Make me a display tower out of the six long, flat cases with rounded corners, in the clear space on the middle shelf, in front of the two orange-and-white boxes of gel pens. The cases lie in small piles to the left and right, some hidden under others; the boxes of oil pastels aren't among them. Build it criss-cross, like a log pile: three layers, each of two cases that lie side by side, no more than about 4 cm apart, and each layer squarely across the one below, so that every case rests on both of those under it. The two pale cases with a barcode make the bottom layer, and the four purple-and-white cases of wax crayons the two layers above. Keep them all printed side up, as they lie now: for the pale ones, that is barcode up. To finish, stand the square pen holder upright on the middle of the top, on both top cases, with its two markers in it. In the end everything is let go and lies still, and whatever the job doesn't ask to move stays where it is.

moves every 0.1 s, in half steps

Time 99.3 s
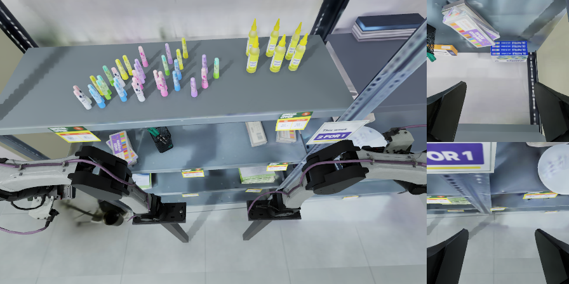C559 R632663324500555583600494504087 L375666315498589546400500495087

R474514503498502498500
R447526507496502496500
R447520507496502496500
R447512511495502491500
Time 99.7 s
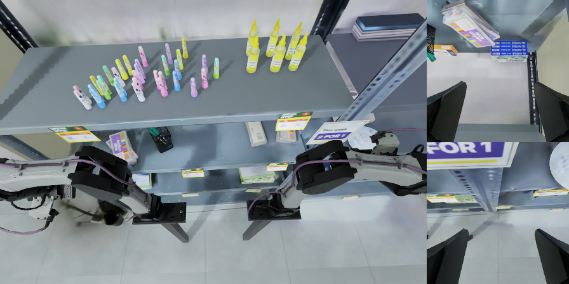C559 R625667324500557582600495504087 L375666315498589546400500495087

R446518515495502493500
R434534516494502499500
R434536516494502501500
R436538514
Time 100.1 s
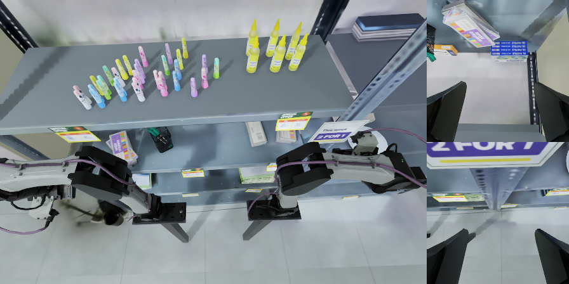C559 R614673326500559581600495504087 L375666315498589546400500495087

R436544514494502501500
R438550514494500501500
R442552516494498499500
R444554517494498499500
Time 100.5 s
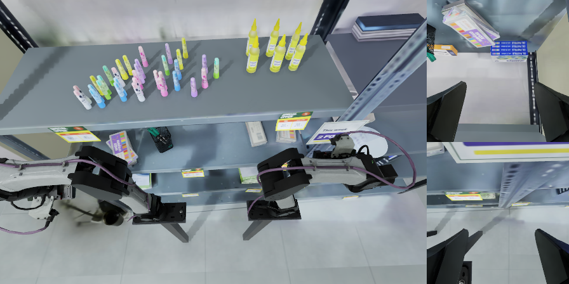C559 R602682328496562579600498506087 L375666315498589546400500495087

R448556519494496495500
R454558522495494493500
R457560524495494491500
R461556532497490490500
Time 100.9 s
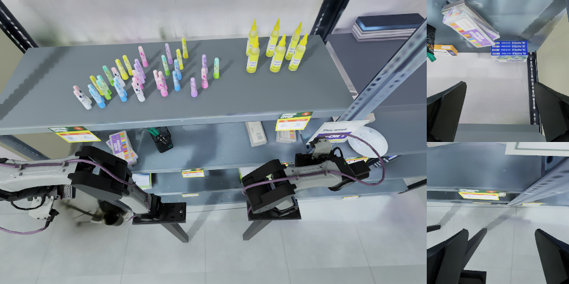C559 R591693331491564576599499513087 L375666315498589546400500495087

R464552541499488488500
R470546543499486486500
R471532553503484486500
R472518564507482487500
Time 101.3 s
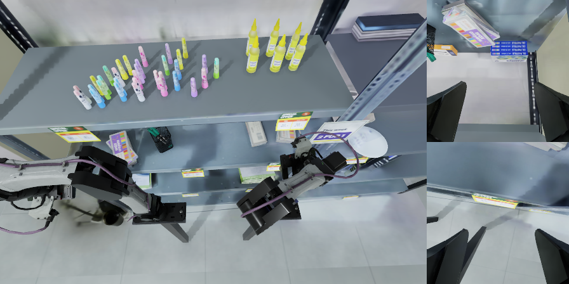C559 R581702337482566573596496527087 L375666315498589546400500495087

R473508570509482487500
R473500576513486487500
R472494582515490489500
R477490576515496491500
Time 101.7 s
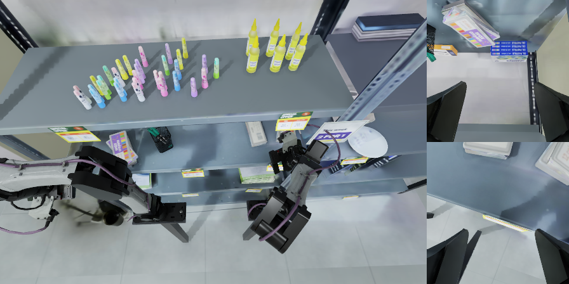C559 R572705346473565571591492541087 L375666315498589546400500495087

R480482582519502494500
R480480586522506496500
R482478579522508496500
R486470585526514499500
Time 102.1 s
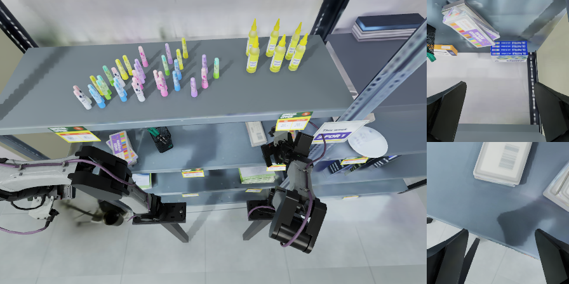C559 R566705355471563572589491544087 L375666315498589546400500495087

R487460593528518501500
R492458586528518501500
R497452592530524505500
R502444603535530507500
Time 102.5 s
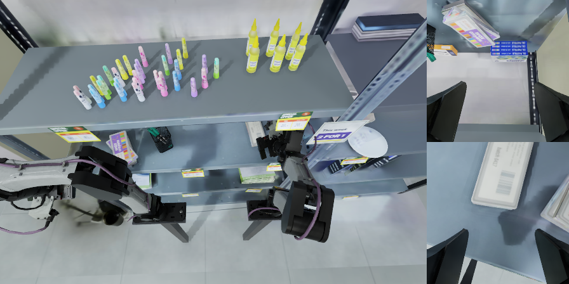C559 R562705364473558577591491539087 L375666315498589546400500495087

R503446595533526507500
R500442600535528509500
R500436600537530512500
R494436600537528514500
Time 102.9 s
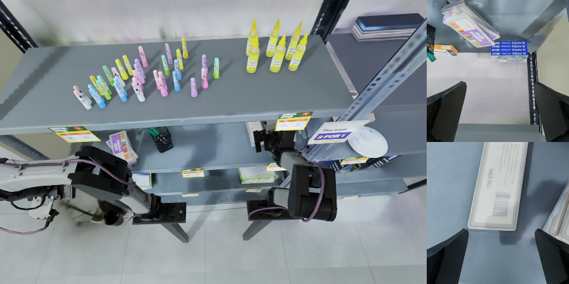C559 R559706373478554581595494530087 L375666315498589546400500495087

R497442590533526513500
R500446580529524511500
R499454568525520508500
R498458560523518506500
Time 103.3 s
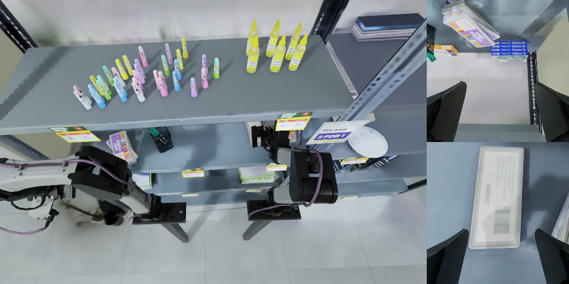C559 R558708378482552584598498522087 L375666315498589546400500495087

R499458556522514506500
R501458554522514506500
R501458552522512504500
R497460550522510504500
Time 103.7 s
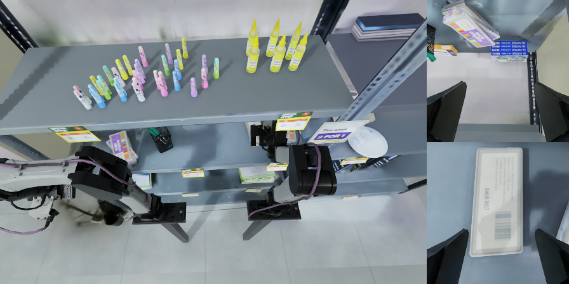C559 R557710380484552584598501518087 L375666315498589546400500495087

R495462550520510504500
R497458548520508504500
R502452546522508502500
R502450542522506500500
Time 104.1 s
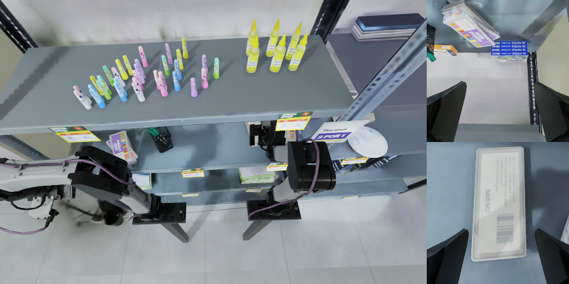C559 R556711381485552584599502516087 L375666315498589546400500495087

R502450540522506500500
R502452540520506500500
R502452540520506500500
R501458534518504500500
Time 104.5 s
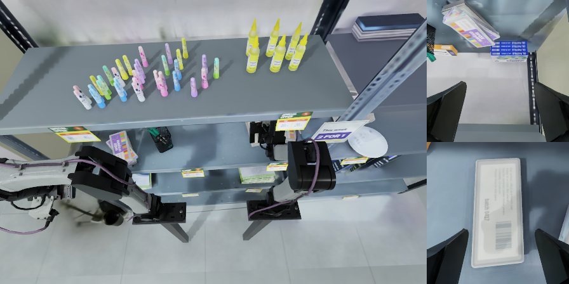C559 R556707384486548587599501515087 L375666315498589546400500495087

R502472522514502501500
R501486510508502501500
R502494504
hold
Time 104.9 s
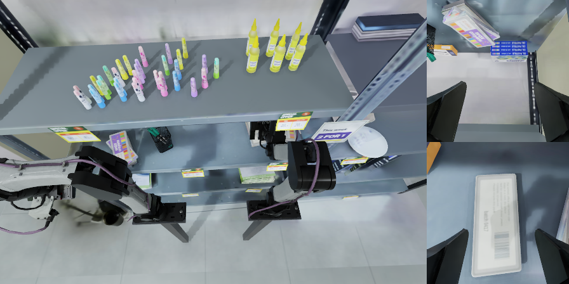C559 R557704387487543589599501514087 L375666315498589546400500495087

R500504498
R498506498
R498506498
R498504498
hold
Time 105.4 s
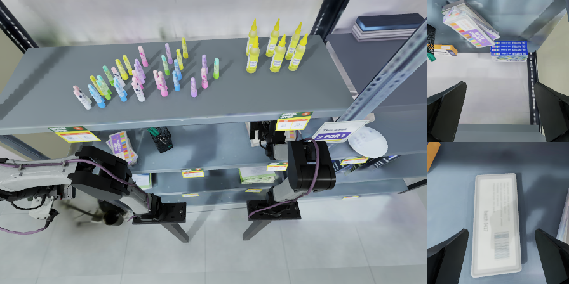C559 R557704387487543589599501514087 L375666315498589546400500495087

hold
R493508505
R489514511498498500500
R487518515
R488508519
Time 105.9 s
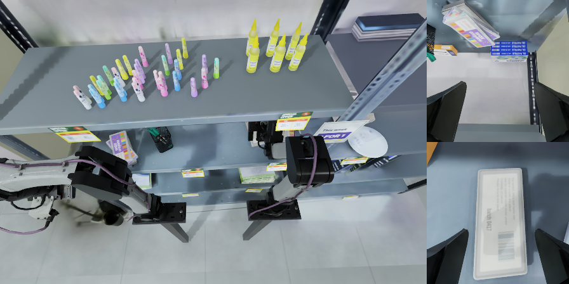C559 R555708387486546588599501515087 L375666315498589546400500495087

R494502518
R499502514506500501500
R501504510
R501506506
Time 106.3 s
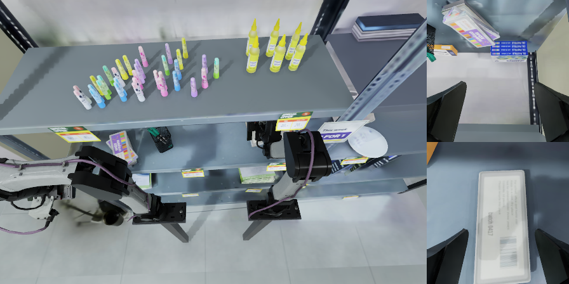C559 R554709389486545588599501515087 L375666315498589546400500495087

R502508504
R502506502
R502506498
R502504496
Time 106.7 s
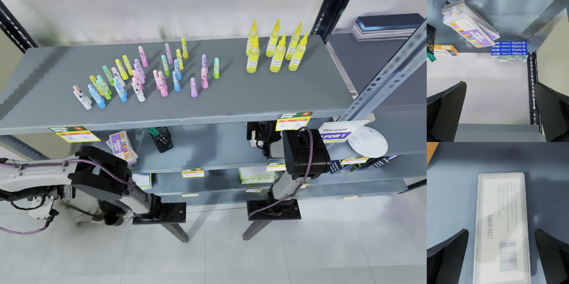C559 R554710390486544589599501515087 L375666315498589546400500495087

R502504496
R503506494
R503508494
R503508494
R503508494
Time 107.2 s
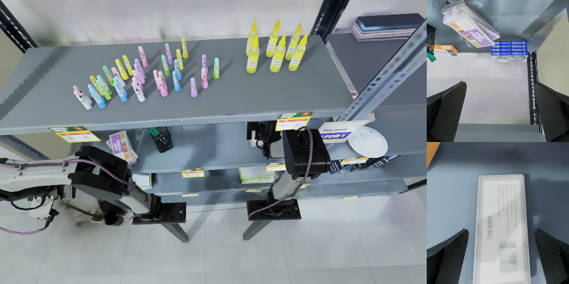C559 R554709390486543589599501515087 L375666315498589546400500495087

R503508492
R501508492
R501506494
R500502498
